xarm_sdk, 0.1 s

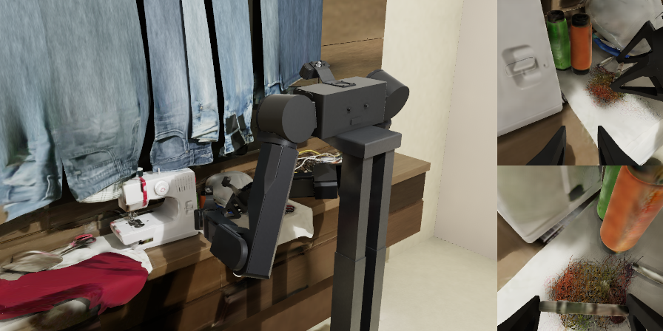R 462 51 55, 57 48 -66, 64 -77 -1, 68. L 385 178 108, 78 -49 -38, -53 -84 0, 24. Camera -986 1161 906, 72 -61 -34, -64 -76 0
right.set_servo_cartesian([461.7, 51.4, 55.4, -179.4, -48.5, 39.3])
right.set_gripper_position(582)
left.set_servo_cartesian([384.7, 178.5, 107.5, -179.7, -67.8, -32.6])
left.set_gripper_position(208)

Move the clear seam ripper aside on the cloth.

right.set_servo_cartesian([438.8, 33.6, 49.9, -180.5, -48.0, 49.7])
right.set_gripper_position(519)
left.set_servo_cartesian([384.6, 178.2, 107.5, -179.7, -67.8, -32.6])
left.set_gripper_position(219)
